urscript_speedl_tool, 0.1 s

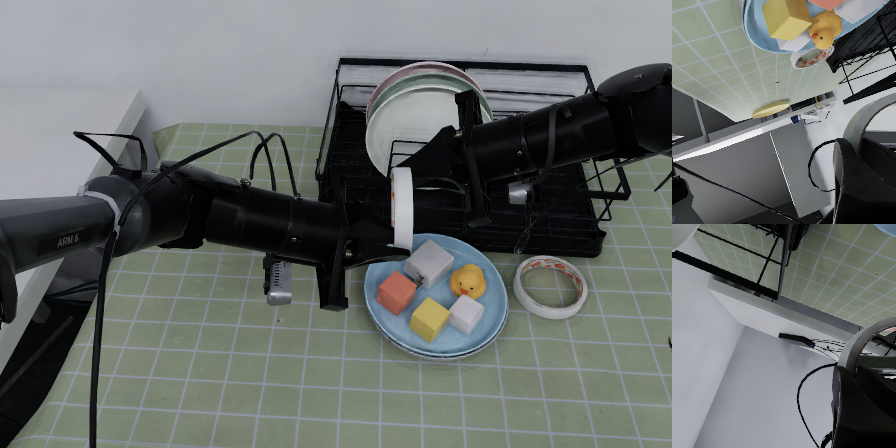R 65 404 425, -86 47 20, -2 35 -93, 10. L 44 434 350, 87 46 15, 2 -35 94, 11. Camera 615, -3 75 66, 100 4 0

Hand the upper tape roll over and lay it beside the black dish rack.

speedl(in_tool([0.000, 0.000, 0.000, -0.01, 0.01, 0.07]), a=5) # right
rq_move(184) # right
speedl(in_tool([0.004, 0.002, 0.002, -0.01, 0.02, 0.03]), a=5) # left
rq_move(255) # left
